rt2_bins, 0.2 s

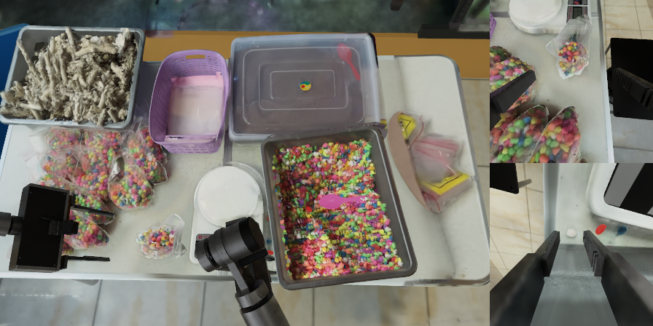R 351 -169 24, 8 -30 -95, 97 26 0, 26. L 378 191 113, 7 -65 -76, -99 -11 0, 91. Camera 239 -195 964, 35 11 -93, 8 -99 -8

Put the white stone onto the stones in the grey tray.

0 129 128 126 128 128 128 182 128 128 128 128 128 128 0
